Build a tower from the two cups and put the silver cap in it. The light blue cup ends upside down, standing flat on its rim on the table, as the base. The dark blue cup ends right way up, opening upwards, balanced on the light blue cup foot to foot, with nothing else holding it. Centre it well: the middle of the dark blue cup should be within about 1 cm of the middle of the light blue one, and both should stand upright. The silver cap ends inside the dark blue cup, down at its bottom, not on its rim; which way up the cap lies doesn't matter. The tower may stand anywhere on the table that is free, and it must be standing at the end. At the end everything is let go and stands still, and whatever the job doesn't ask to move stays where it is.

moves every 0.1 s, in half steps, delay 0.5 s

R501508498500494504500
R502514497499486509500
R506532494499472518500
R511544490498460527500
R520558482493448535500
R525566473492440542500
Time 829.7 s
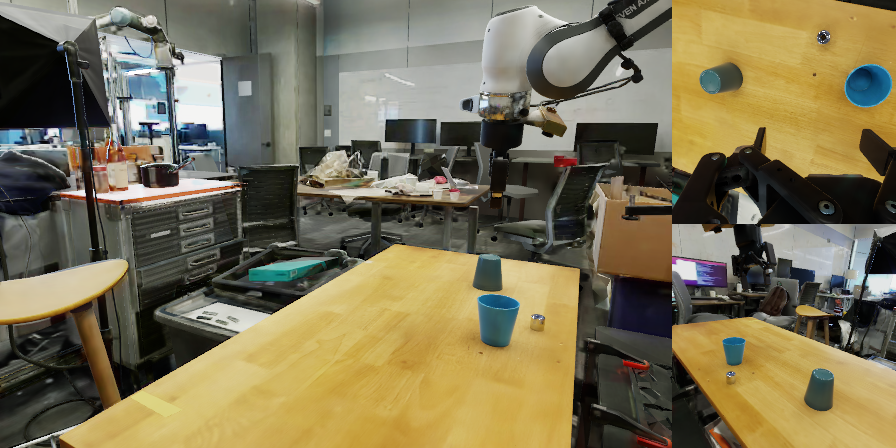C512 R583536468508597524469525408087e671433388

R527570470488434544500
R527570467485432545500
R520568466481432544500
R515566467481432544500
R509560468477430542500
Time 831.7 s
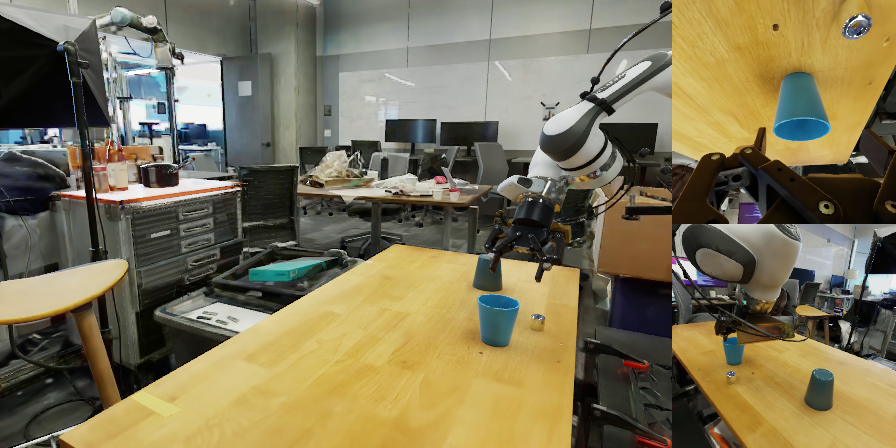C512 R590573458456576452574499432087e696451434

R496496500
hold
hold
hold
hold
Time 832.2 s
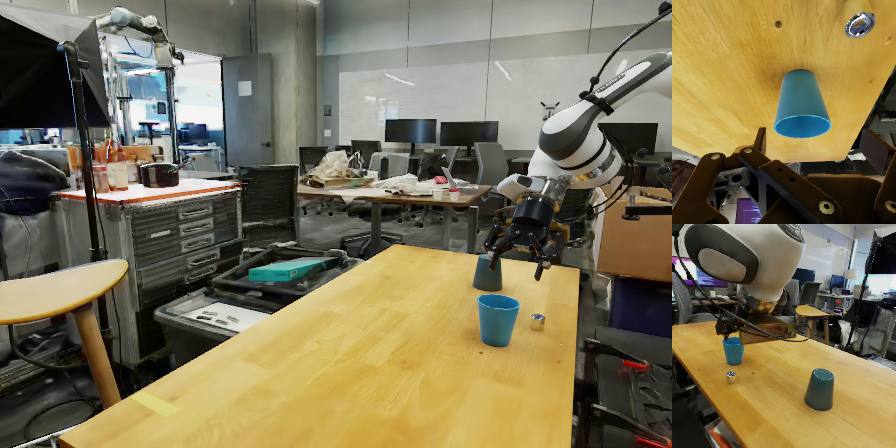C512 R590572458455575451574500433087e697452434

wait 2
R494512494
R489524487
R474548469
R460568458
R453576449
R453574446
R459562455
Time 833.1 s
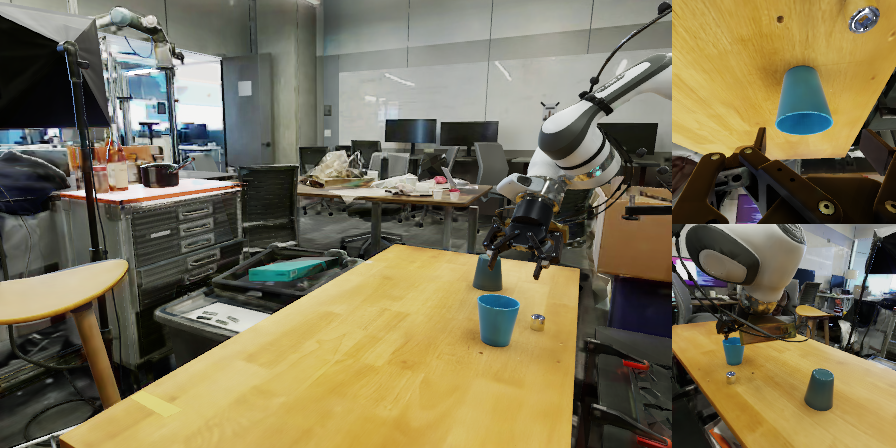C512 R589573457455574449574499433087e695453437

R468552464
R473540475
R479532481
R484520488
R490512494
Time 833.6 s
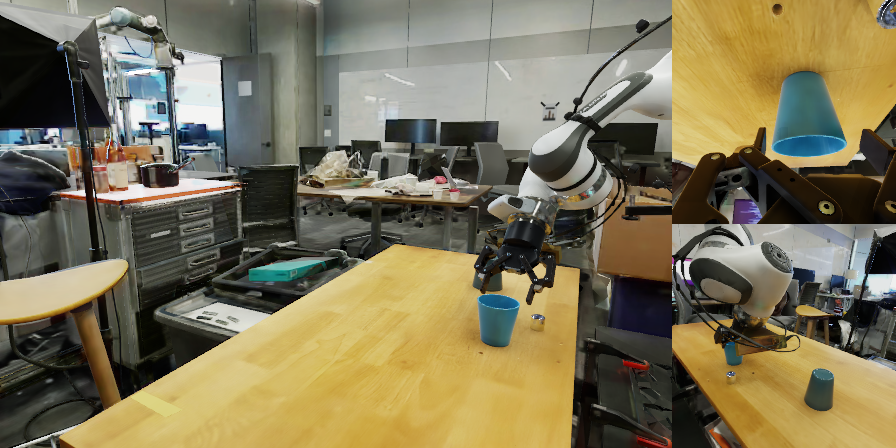C512 R583585449457574449575499434087e690456445

R494506499
R496504500
R496504500505502503460
R496504500505502503460
R497502498503502502460
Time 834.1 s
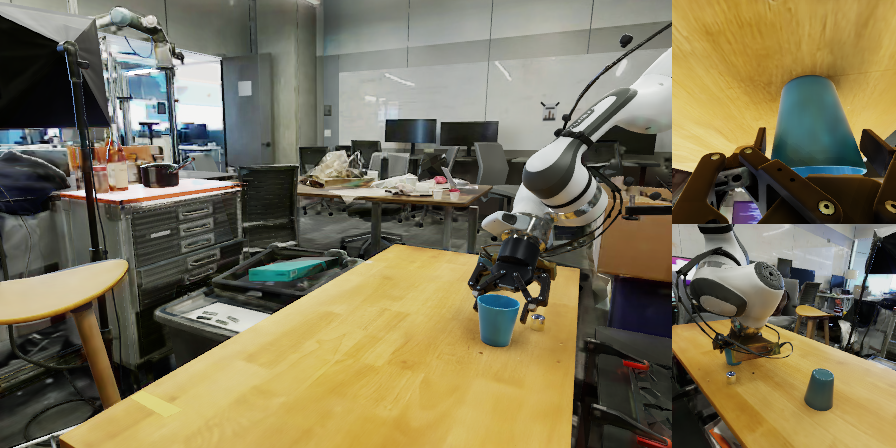C512 R579590446456574449575498434087e686459450

R499502497502500501460
R501500498502500501460
R503498499501500498460
R503496499501500498460
R503494499
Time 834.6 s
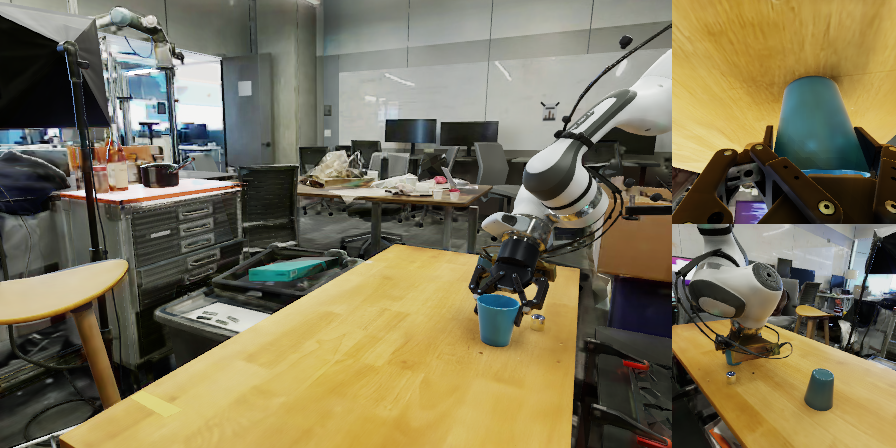C512 R579590446455574450574500433073e686460451

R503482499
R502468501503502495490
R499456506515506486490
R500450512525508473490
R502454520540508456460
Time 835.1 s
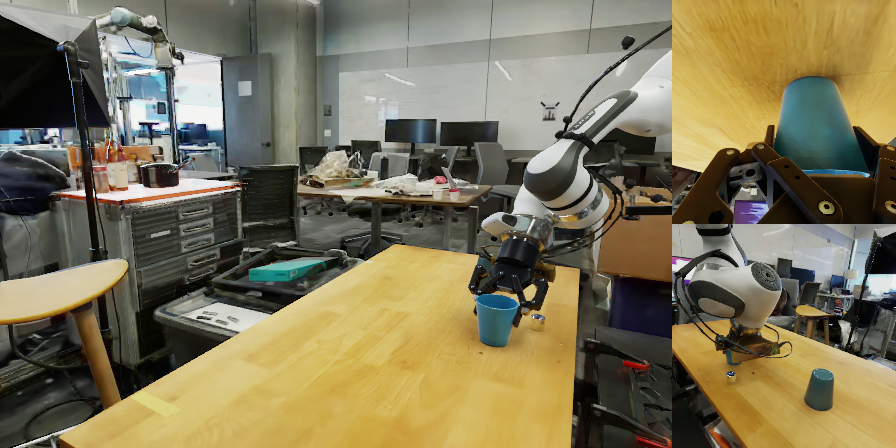C512 R578590446455574450575501434073e686459450

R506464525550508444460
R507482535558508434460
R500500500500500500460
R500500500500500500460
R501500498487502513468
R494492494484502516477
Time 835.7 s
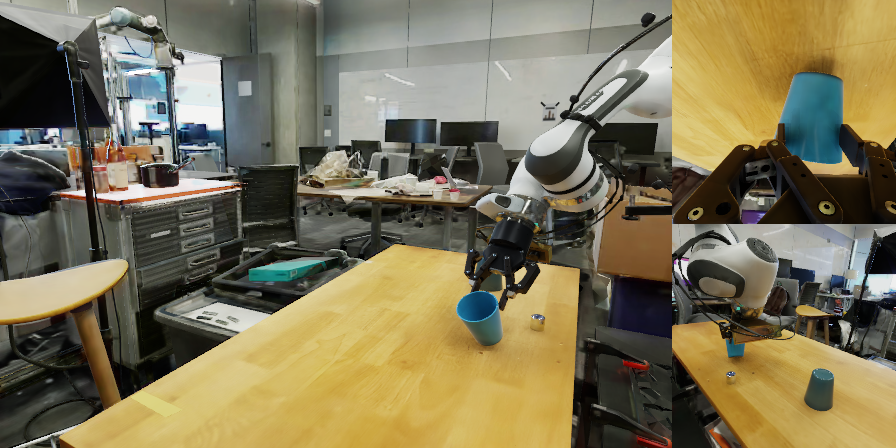C512 R572578448460584464571504430045e682451442

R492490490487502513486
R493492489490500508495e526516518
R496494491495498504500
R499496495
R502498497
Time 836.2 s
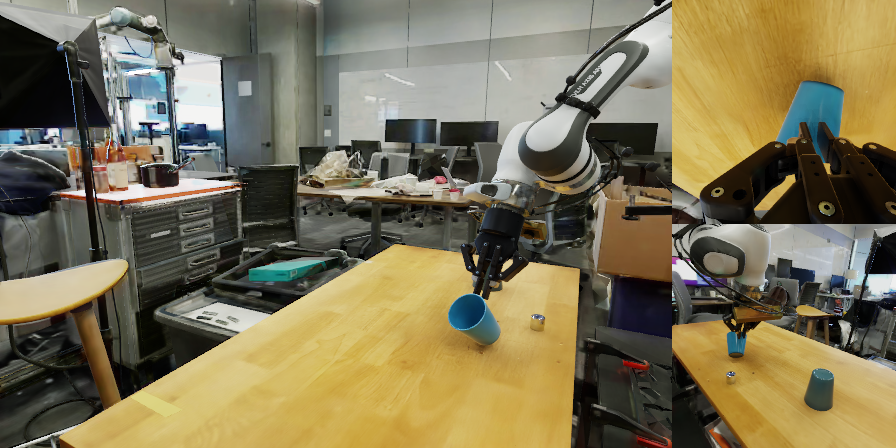C512 R572578449466589470571504430005e673443434

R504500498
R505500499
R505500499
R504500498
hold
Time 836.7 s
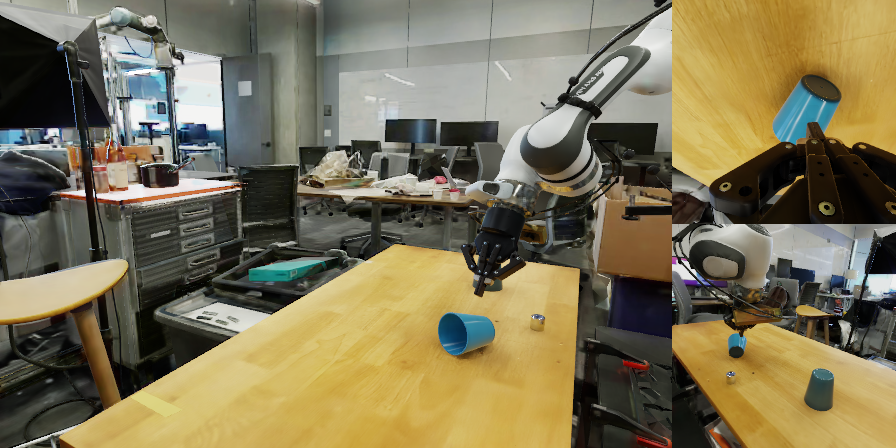C512 R571577448462587467571504430000e677445437

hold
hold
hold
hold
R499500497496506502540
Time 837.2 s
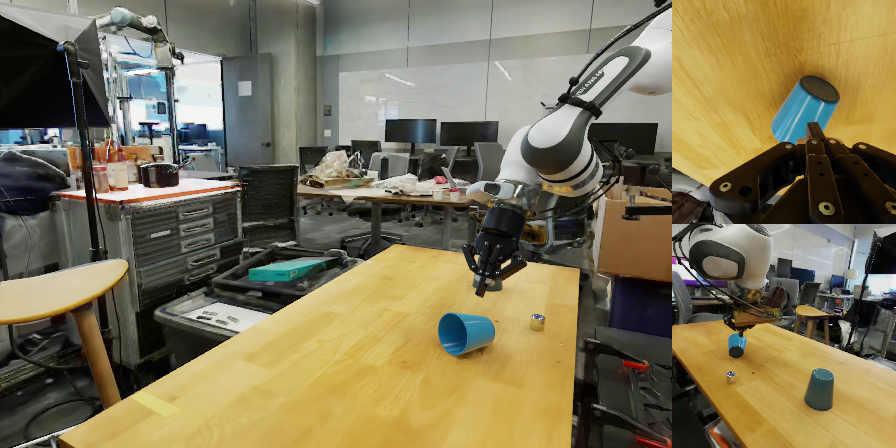C512 R571577448463587467571504430000e677445437

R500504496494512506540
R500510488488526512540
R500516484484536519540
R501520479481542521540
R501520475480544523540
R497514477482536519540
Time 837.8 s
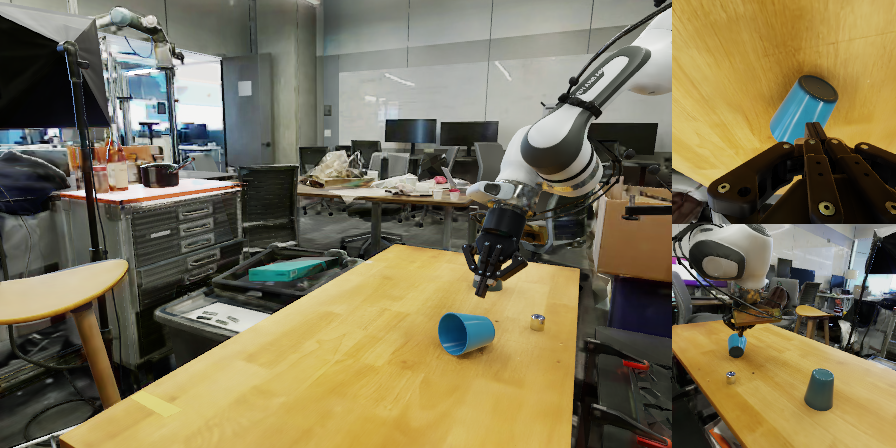C512 R572578448462586466570503428016e679447438

R494508483485530517540
R492504490491520511533
R493502496494514506524
R496502500498508503516
R498502503499506502507
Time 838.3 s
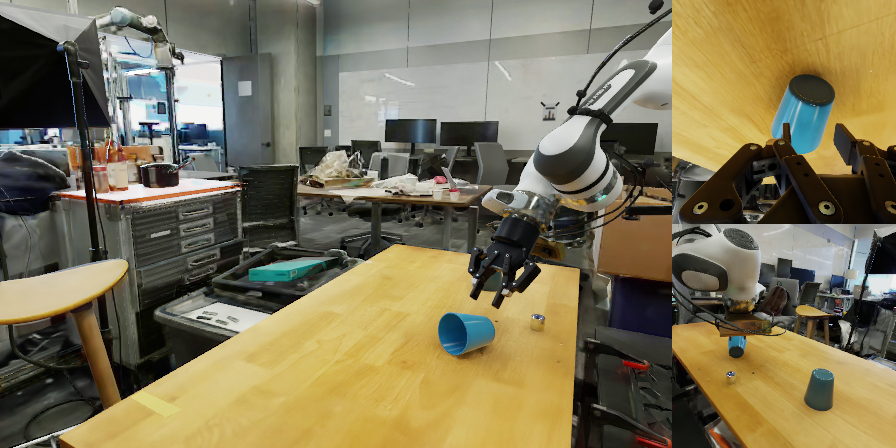C512 R573581445448579468554502416055e685451441

R500504504500506500500
R501504505500506500500
R501504503
hold
hold
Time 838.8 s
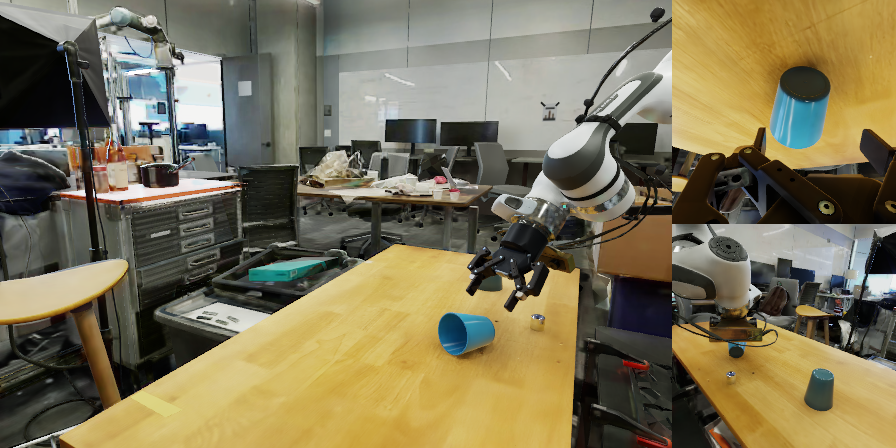C512 R572581443442575468549500413087e690456445

hold
hold
hold
hold
R490516497
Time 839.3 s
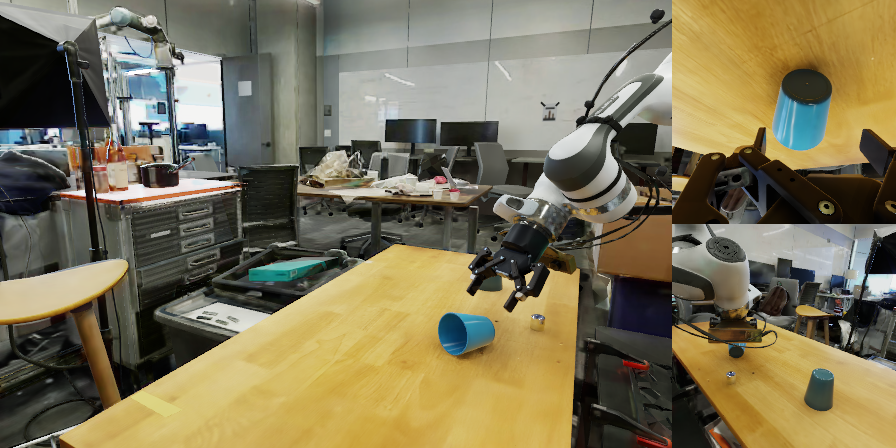C512 R572581444441575469547501412087e690456445

R482530494502500497500
R471552490505500491500
R461568488508498486500
R457568491507498488500
R456560495506498490500
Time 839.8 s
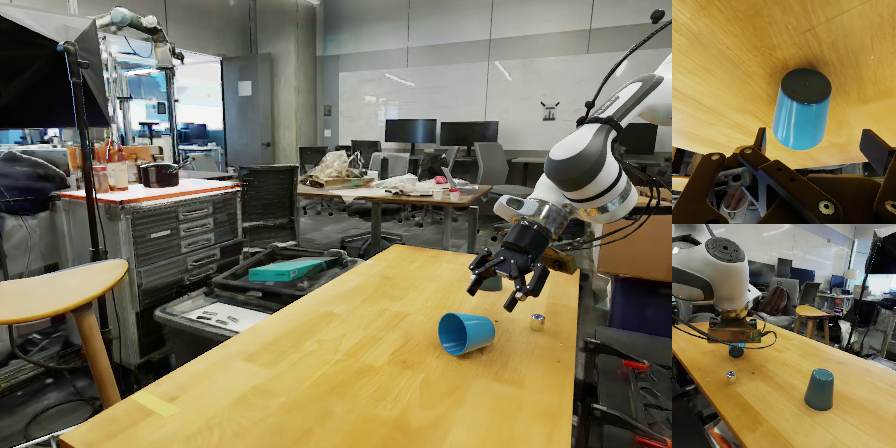C512 R572582444441575469546500411087e688457447

R464546502504500493500
R471536506
R479522511
R486512512
R489504514
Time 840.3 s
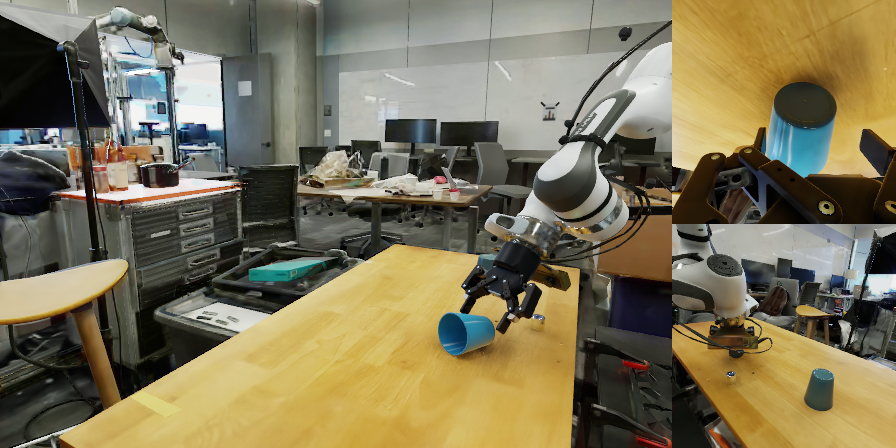C512 R567593439446579471547500412087e676460454

R492500514
R492498514501500503460
R493498512502500501460
R494498510502500501460
R496500507502498501460
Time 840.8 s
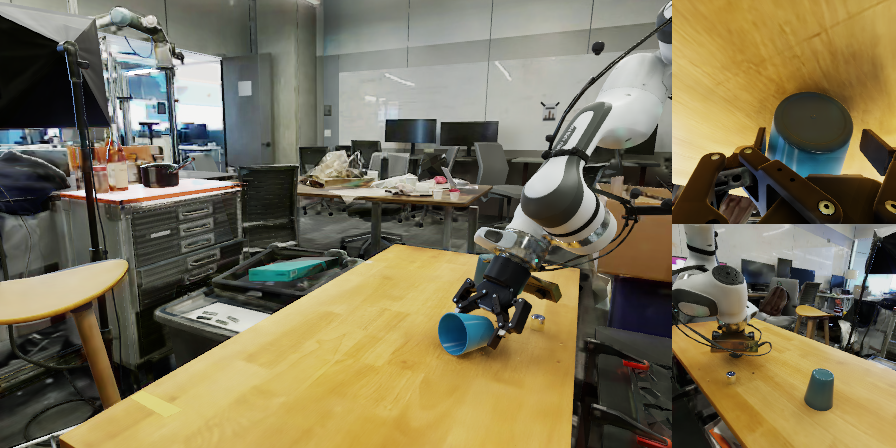C512 R564597438448580472547499411087e667462458

R499498502502498501460
R500498500500498500460
R501496498500498500460
R501494498
R499494497
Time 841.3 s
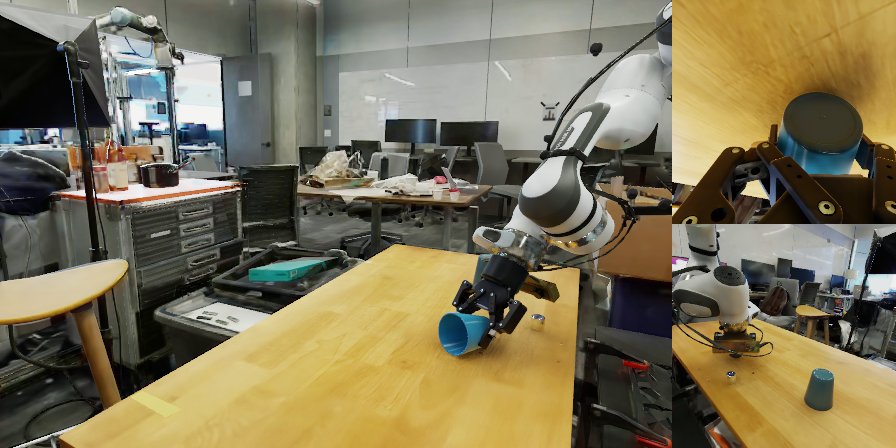C512 R563597440447580473546500411067e667463459

R499494497
R499494497
R499494497
R500494496
R502494497
R504496498
R505498499
R506500501
R506500501
R505500503
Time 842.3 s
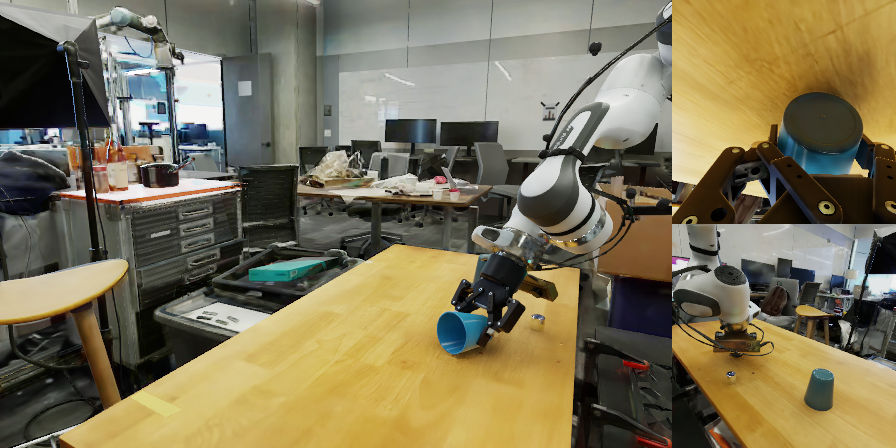C512 R563597440447580473546500411067e667463459

R503500502
R504500500
hold
hold
hold
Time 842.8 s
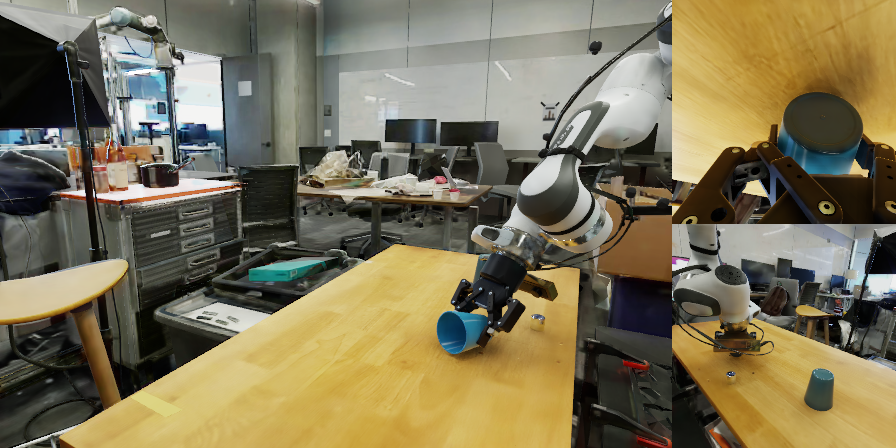C512 R563596440447580472546500411067e667462458

hold
hold
hold
hold
hold
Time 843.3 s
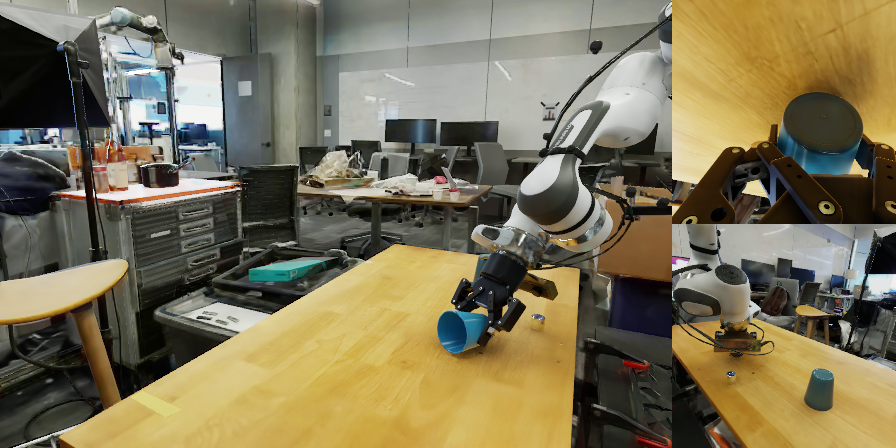C512 R563596440447580472546500411067e668462458

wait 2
R499484502
R500468504501500498490
R504458509509502485490
R510456515516504470490
R517458522524506452490
R524458530531506440490
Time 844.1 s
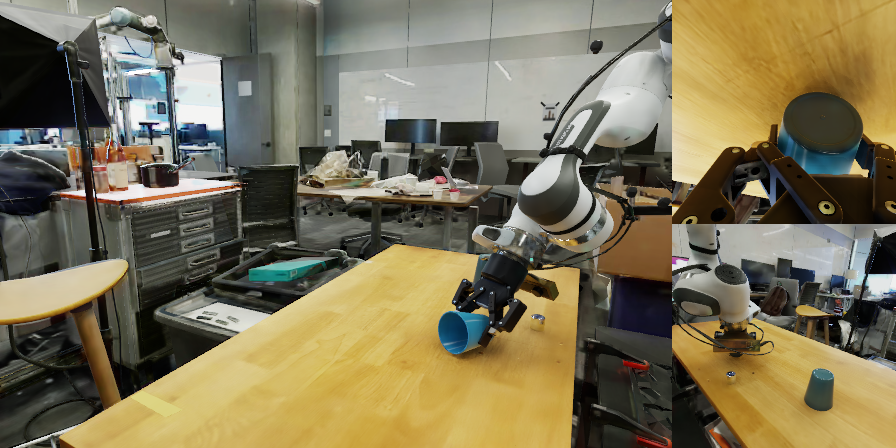C512 R563595440447580472547500412067e667459455

R529460545539506430490
R527462560544508426490
R525464571546508427490
R518460578546508430490
R514460583544510433490
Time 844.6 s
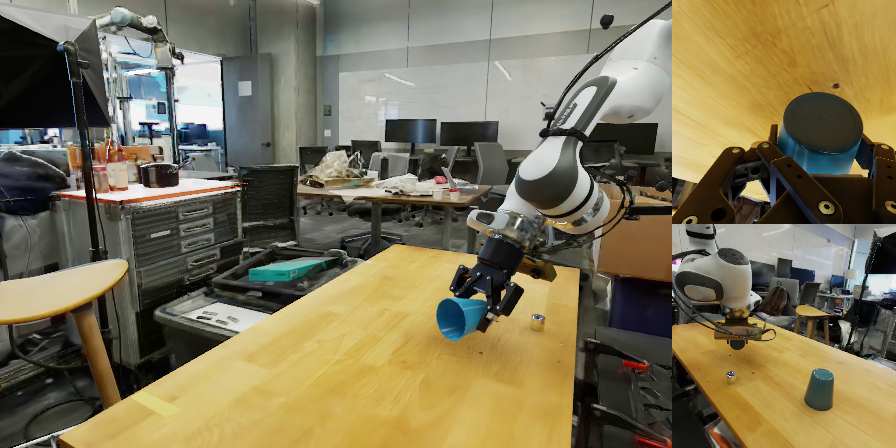C512 R563588440457587476546498411067e661449442

R508462584539512439490
R503472581532512442490
R497484572528512445490
R490498564524512444490
R486510559524512444490
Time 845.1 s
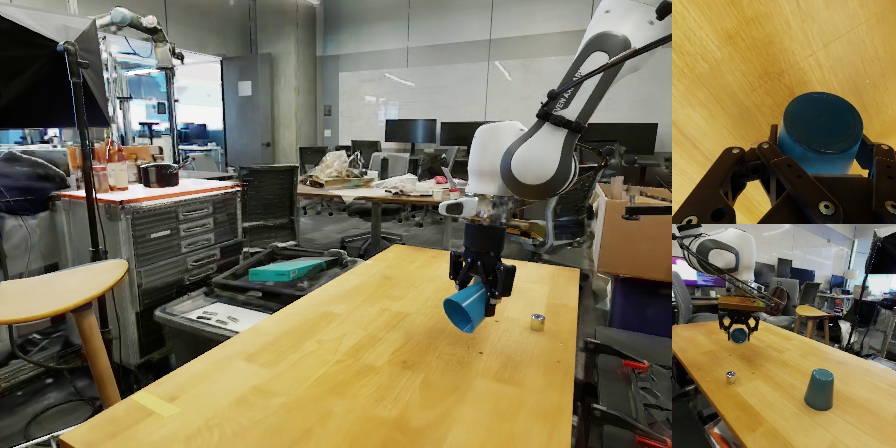C512 R570583448502600499546498411067e643436415

R485522556525512443490
R484530558526512441490
R483538555527512439490
R481544552527510439490e370656604
R480546546527510444490e378662588
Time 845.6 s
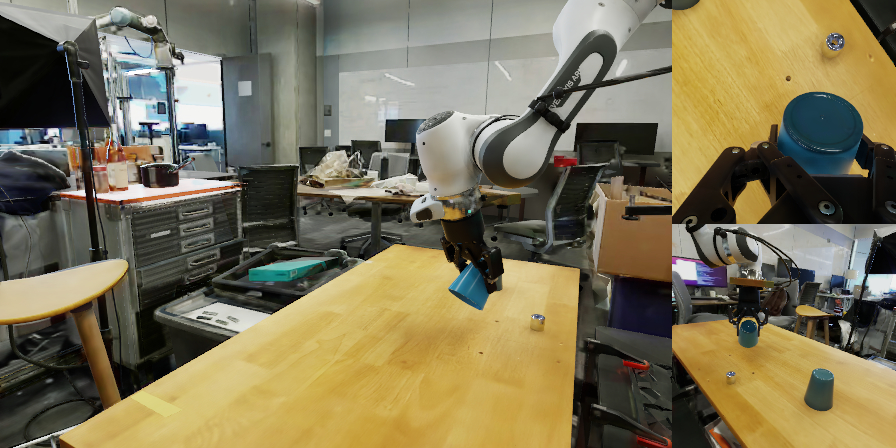C512 R576576460541589519542500409067e637442424

R479548539525510450490
R480558534520510466490
R482560531517506480490e444618551
R482548526512504491490e468586539
R483532520511504497490
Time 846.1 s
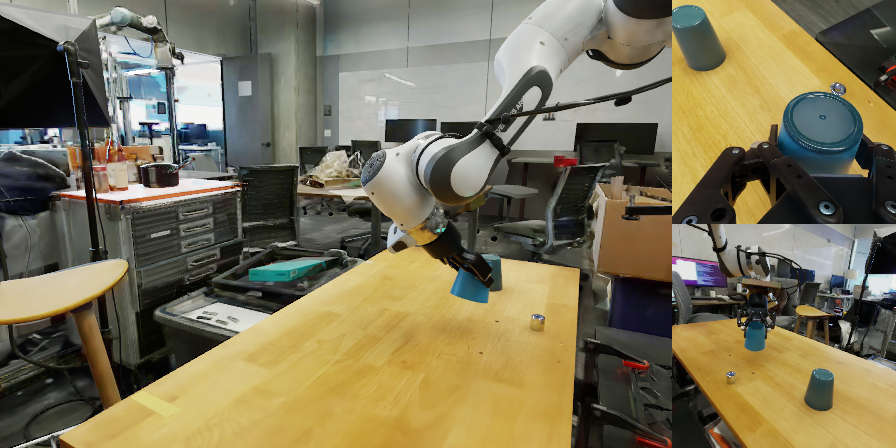C512 R578576467572563529539498408067e622457439

R486520515509504501490
R487512513509502501490
R488512512509502501490
R488514512509502501490
R490516508509502501490
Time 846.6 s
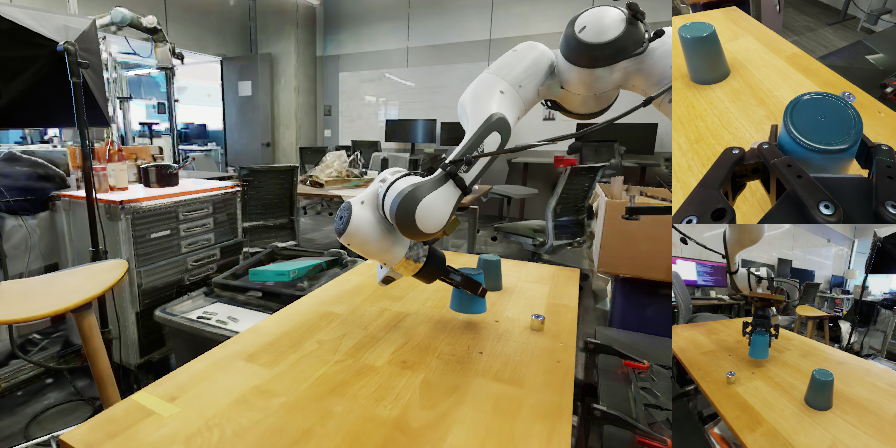C512 R577583470582549530536496407067e612473447

R494514506
R496510502
R496502500
R497496498
R497492498
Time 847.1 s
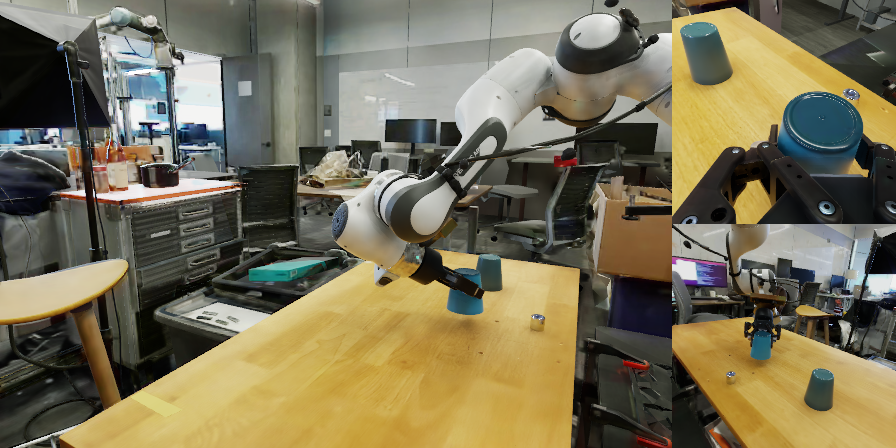C512 R576584472582549530535499406067e611476448

R500494500
R502494501
R503496502
R503496502
R503496502
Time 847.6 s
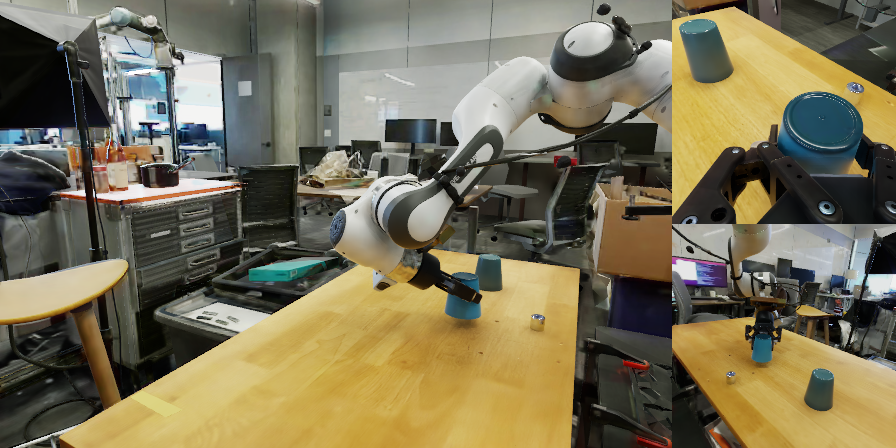C512 R575585472582548530534500406067e610478449

R503496502
R503496502
R503506502
R504518500503498499490
R504528500
R503538499504498500490e500540523
R501540498e501548529
R500542496
R501536494
R501526494
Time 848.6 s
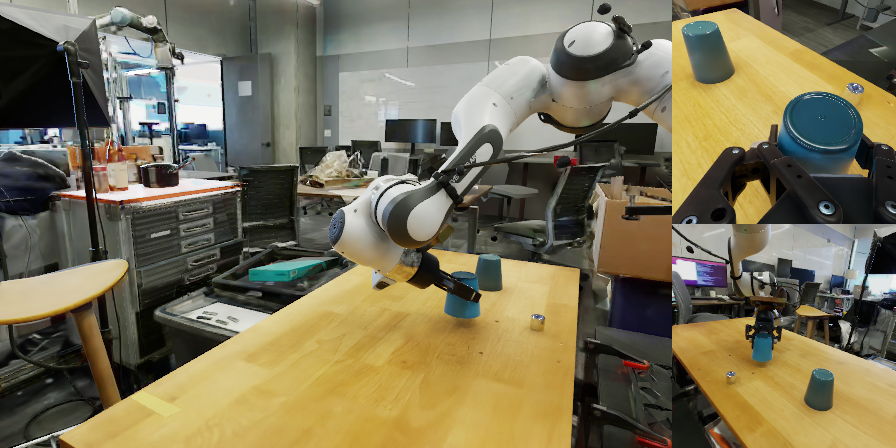C512 R575585472582548531535501406067e610479449

R499518495499504502521
R497514493499504502521
R496512495499502502521e508534526
R496514495497502501514e511538528
R498516496497504501505
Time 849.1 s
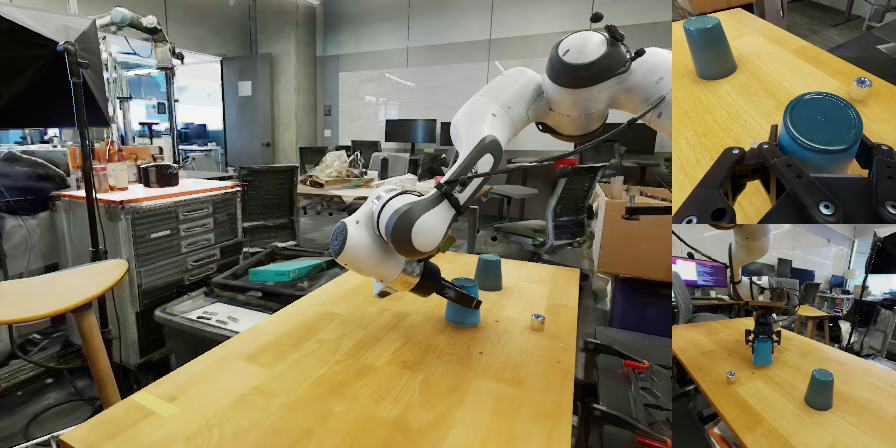C512 R576589472582547534536503407067e610482451

R500518496
R486504492
R469486486
R436454478
R411430473e459516471
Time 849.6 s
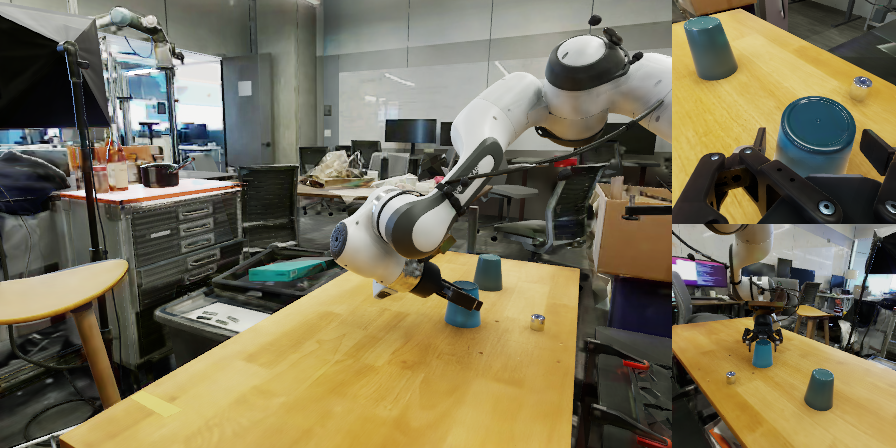C512 R575590472582547534536503407088e610484453

R416404504500496500500e470504475
R430388540
R481406594494496499500
R525426631492496498500
R561452652492496498500e567470540
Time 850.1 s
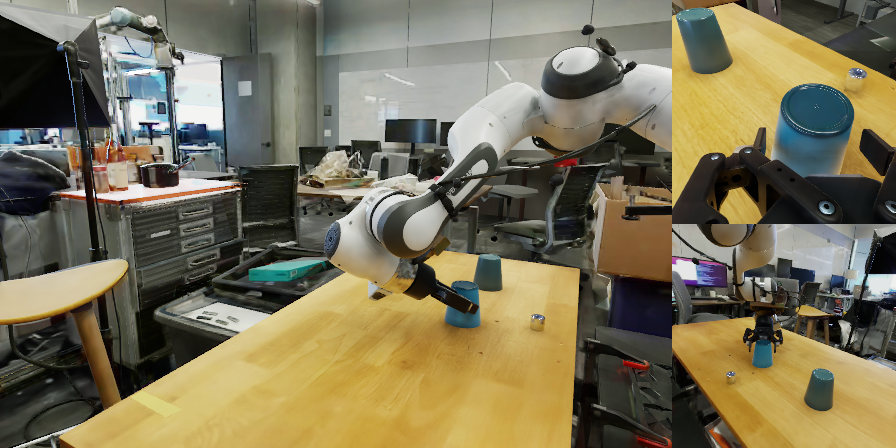C512 R570588470582547531533503406088e610488454

R581466657492494498500e577470546
R586484653494492499500
R586498644494490499500
R574514623496486500500
R567524607496484500500
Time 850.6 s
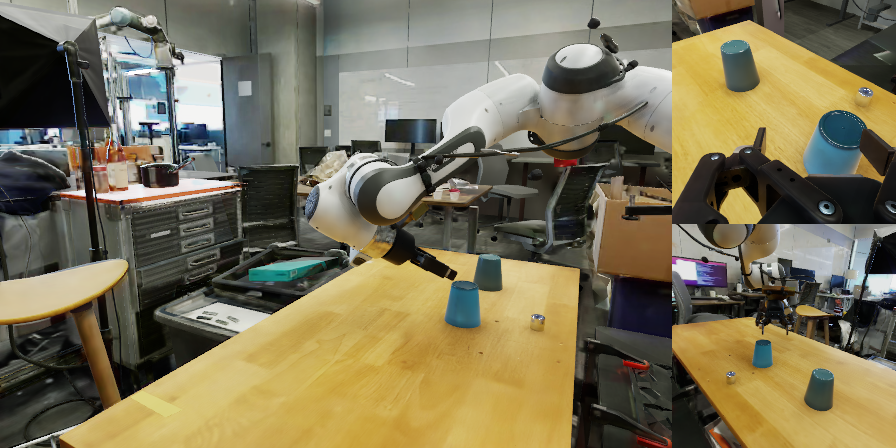C512 R566573485583548530532503405088e612488455

R547530574497484498500
R530532548497484498500
R510520522497486498500
R495508509498486499500
R489496503498486499500
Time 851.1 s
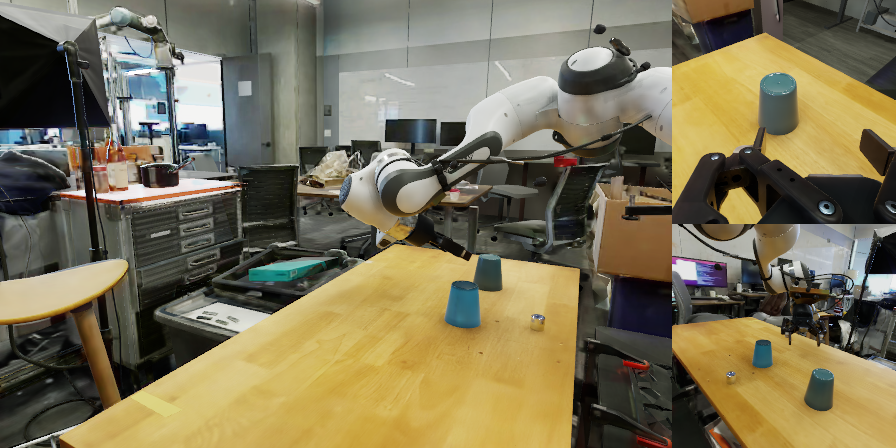C512 R584575513583549526529501404088e624487464

R488490505498486499500
R490488506498486499500
R490488506498486499500
R492486505498488499500
R495484504501490498500
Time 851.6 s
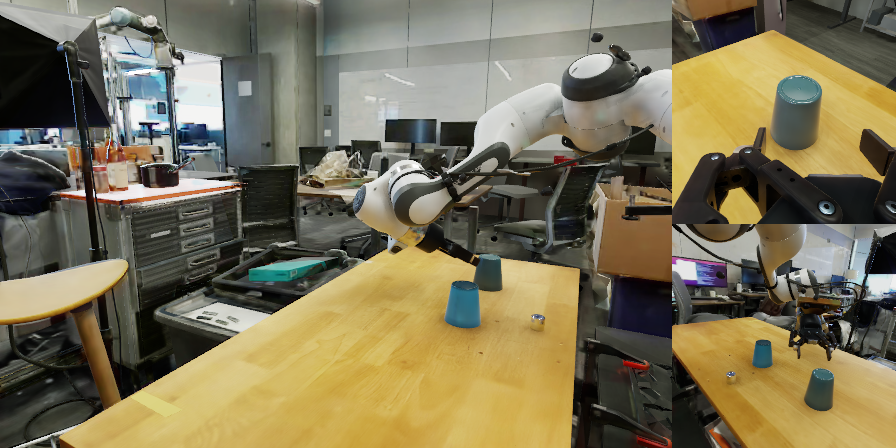C512 R589580518583548526530500405088e628489466

R500486504501494498500
R502490504
R503496502
hold
R502506497
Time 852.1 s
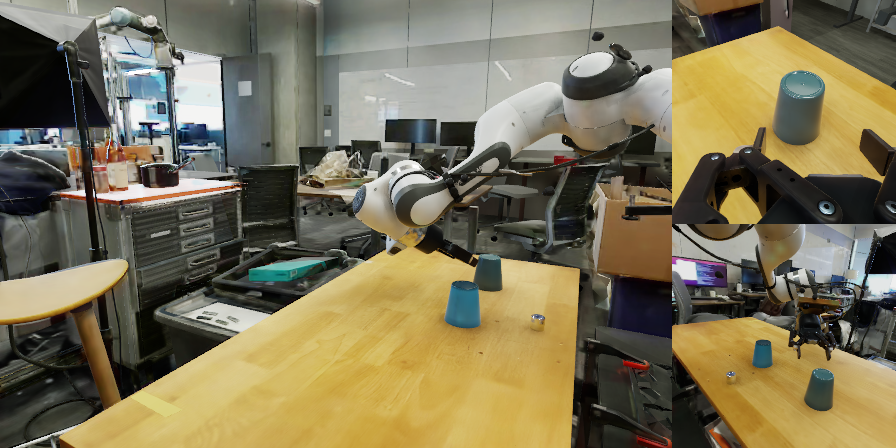C512 R588580518582549530534499406088e628488466

R500506496
R499506495
R499504495
R499504495
R499504495
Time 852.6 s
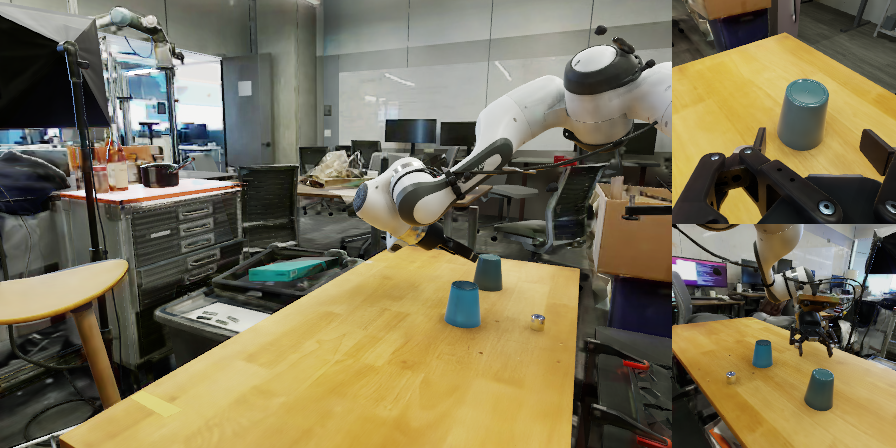C512 R588578519582548532537500407088e628485465

R499504495
R498504496
R498504496
R497504498
R498502499
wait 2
R510510503
R523518509
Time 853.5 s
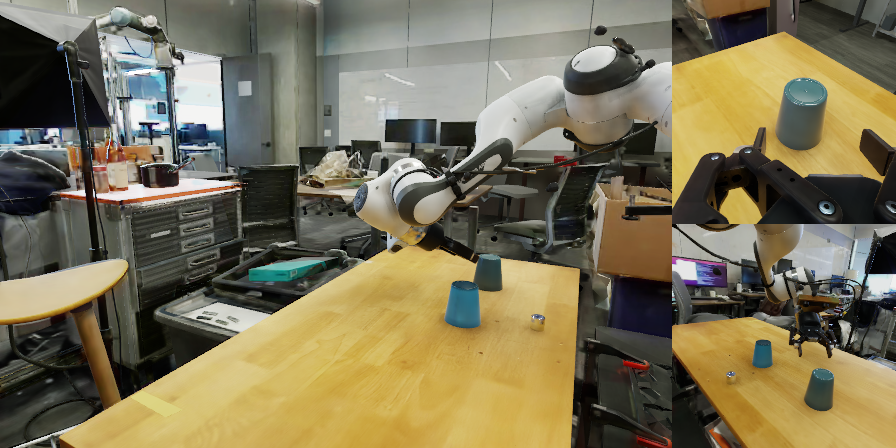C512 R588578519582548531536499407088e629486465

R550534518
R576548529
R587552533
R589552534
R575542531505496499500
R562532525507494500500
R544522519507494500500
R536516517507492500500
R524510514507492500500
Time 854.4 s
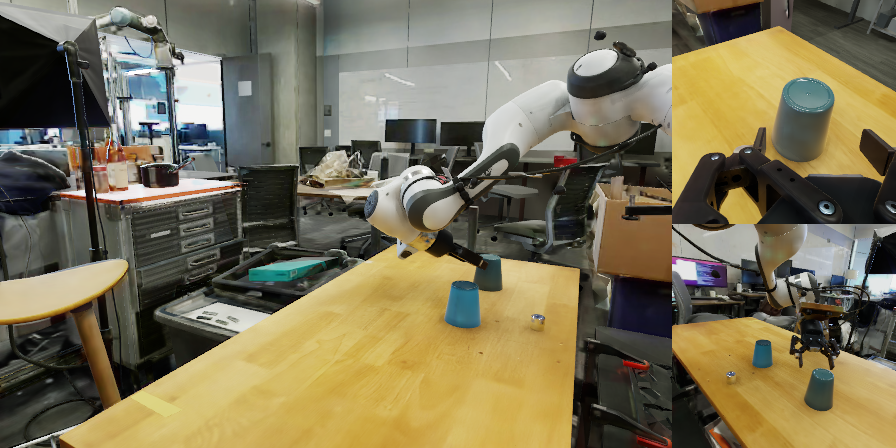C512 R599586522582550527533497406088e633487467

R516504512507492500500
R512500512507494500500
R510498511507494500500
R510498511507494500460
R510498511505494499460
